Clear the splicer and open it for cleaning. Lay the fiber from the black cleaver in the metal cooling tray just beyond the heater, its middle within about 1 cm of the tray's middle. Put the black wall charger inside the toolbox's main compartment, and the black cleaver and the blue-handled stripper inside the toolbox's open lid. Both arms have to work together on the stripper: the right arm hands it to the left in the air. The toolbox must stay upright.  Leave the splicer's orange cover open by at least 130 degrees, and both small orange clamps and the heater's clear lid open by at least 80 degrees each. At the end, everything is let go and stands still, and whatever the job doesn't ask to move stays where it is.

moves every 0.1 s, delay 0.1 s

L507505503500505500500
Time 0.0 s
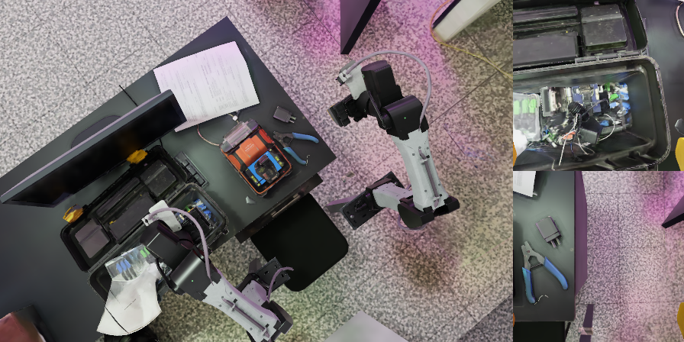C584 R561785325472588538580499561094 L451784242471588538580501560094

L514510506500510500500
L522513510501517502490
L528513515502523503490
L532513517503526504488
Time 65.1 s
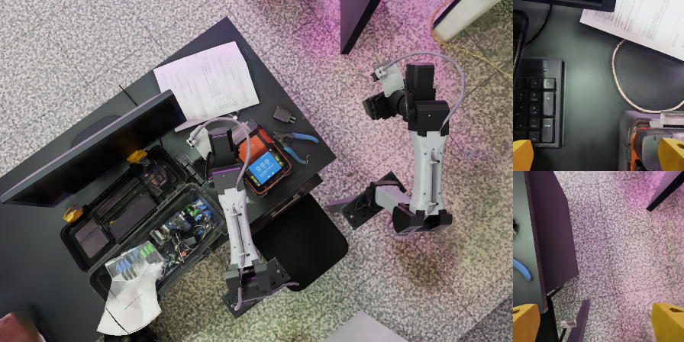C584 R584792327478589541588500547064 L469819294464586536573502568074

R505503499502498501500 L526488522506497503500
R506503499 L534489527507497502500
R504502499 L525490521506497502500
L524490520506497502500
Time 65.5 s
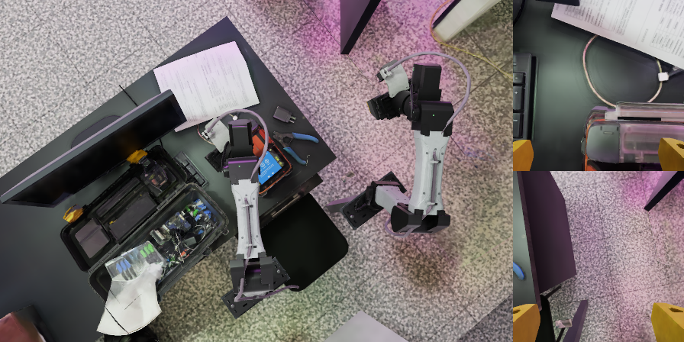C584 R587793328478588541588500547064 L479820299464586537572501569074

R499501499 L527489522506497502500
R498500498 L534489527507497502500
R498501498 L526490521506498502500
R498500498 L525490521507497502496
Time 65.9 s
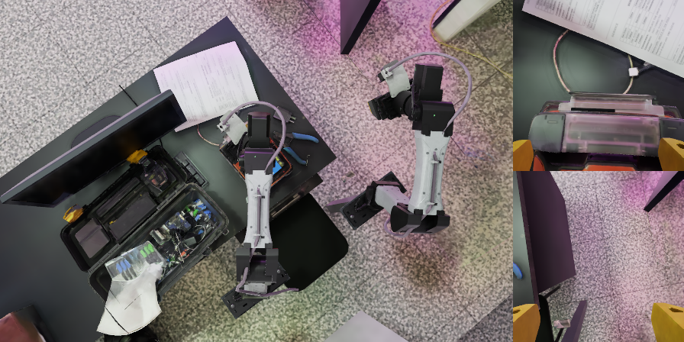C584 R587793328477588542588500548064 L489821305463585538572500570074

L528489523507497502500
L535489527507497501500
L528490521506498501500
L527490521507497501500
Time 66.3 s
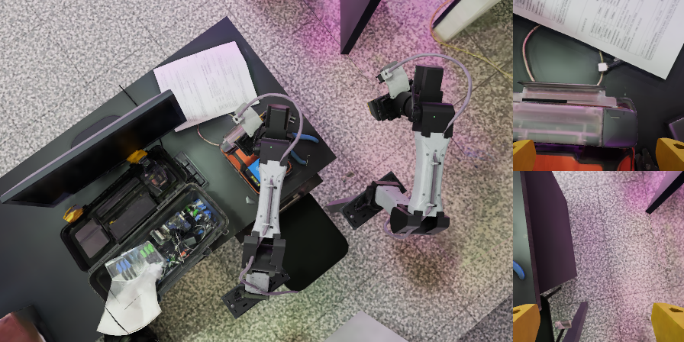C584 R587793327476588542587500549064 L498821311463584540571498570071

L529490523507497501500
L536490527508498501500
L529492521507499501500
L529494519506498501500
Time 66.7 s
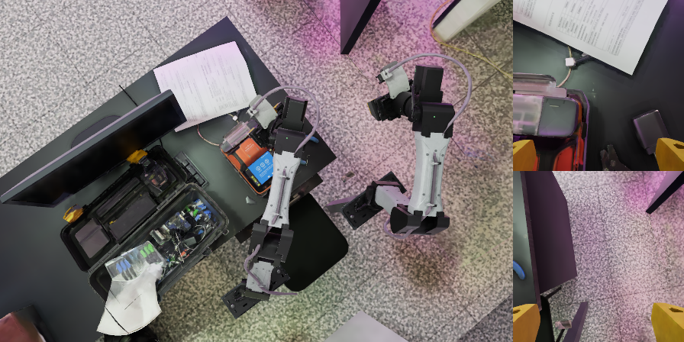C584 R587793327476588542587500549064 L508822317463583542570496571071

L531494520505497502500
L537496523505497502500
L535509520504496502500
L528519517504494502500
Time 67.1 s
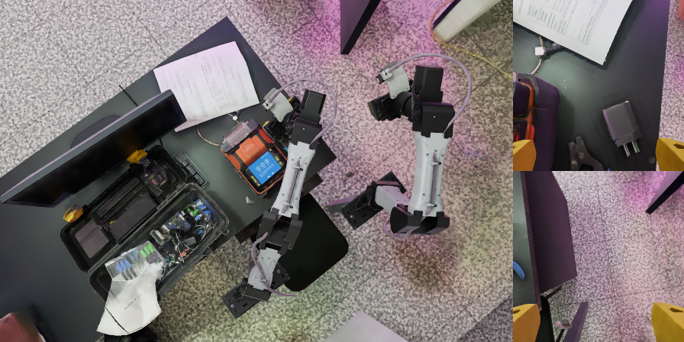C584 R587793327476588542587500549064 L518825323462583541569496572071

L521523514503492502500
L513513510503494502500
L508510508504494501500
L504506507505495501500
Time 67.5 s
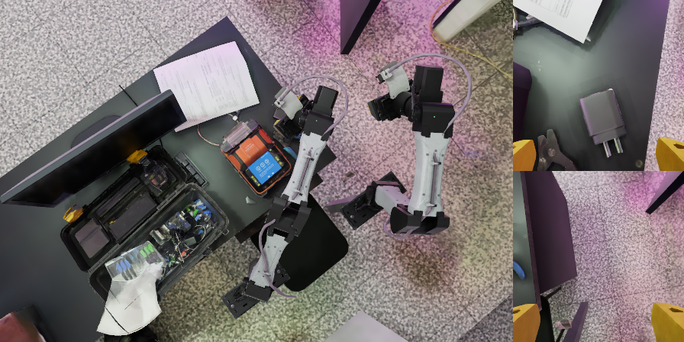C584 R587793327476588542587500549064 L524835325459584537565499576071

L503508507505495502500
L504510506504496502500
L504510505503497502500
L505508504503498502500
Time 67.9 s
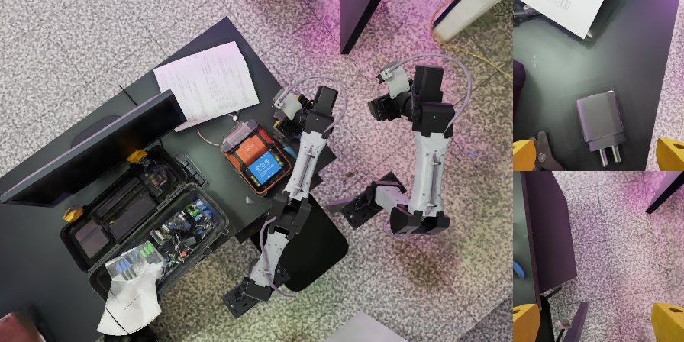C584 R587793327476588542587500549064 L524840326457583535561498579071

L505504504503499502500
L504504503502499502500
L504506503502499503500
L504508504502499503500
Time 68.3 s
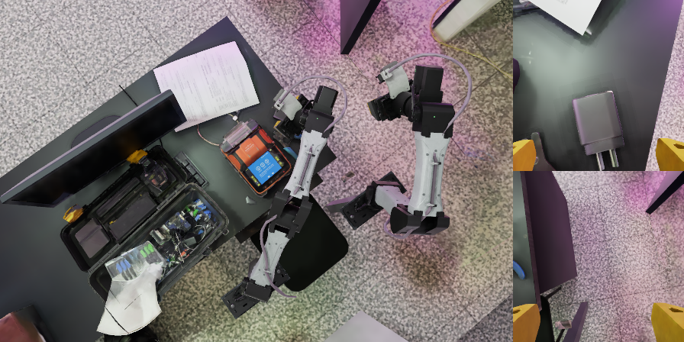C584 R587793327476588542587500549064 L524842327457583535559497581071

L505507504502499502500
L505503504503499502500
L506499505503500502500
L505496505504501502500
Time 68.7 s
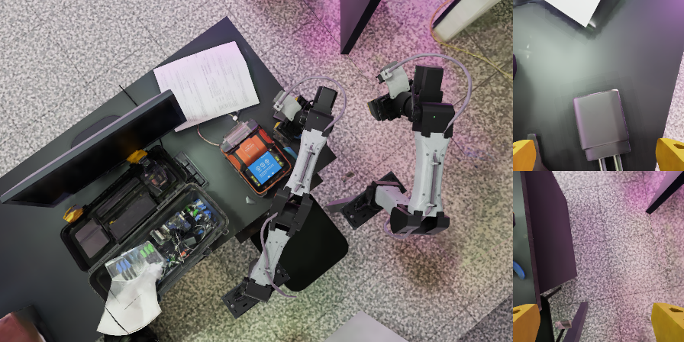C584 R587793327476588542587500549064 L524845326456583533558498582071

L505495505503501502500
L505495504503501502500
L504495503502501502500
L504495503502501502500
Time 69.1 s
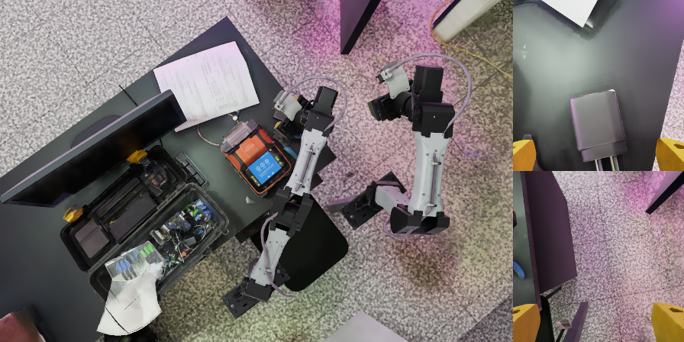C584 R587793327476588542587500549064 L525846327455583534558498582071

L503496503
L501497502
L500498501
hold
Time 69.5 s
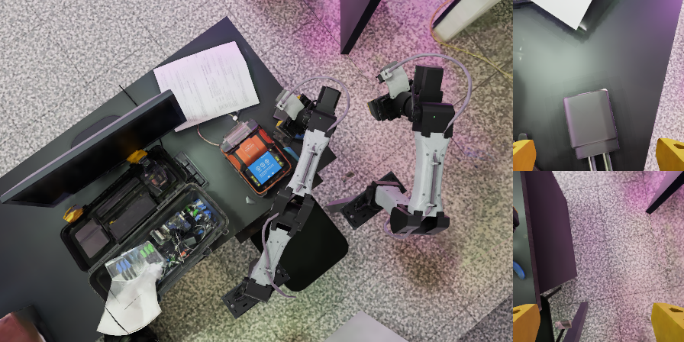C584 R587793327476588542587500549064 L526844328455582536558497581071

hold
hold
hold
L497507501
L495513502499499499500
